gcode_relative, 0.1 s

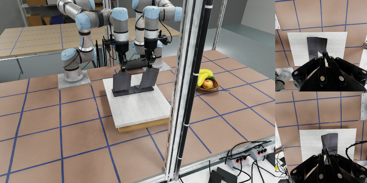R 537 -83 312, -1 0 -100, -100 5 1, 12. L 547 80 312, -1 0 -100, 100 -5 -1, 9. Camera 1498 -334 815, -78 28 -55, 34 94 0

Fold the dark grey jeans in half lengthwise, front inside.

T1 G91 G1 X4.2 Y-0.1 Z-4.2 A0.0 B0.0 C0.0 S0.3
T2 G91 G1 X3.7 Y-0.2 Z-4.5 A0.0 B0.0 C0.0 S0.0
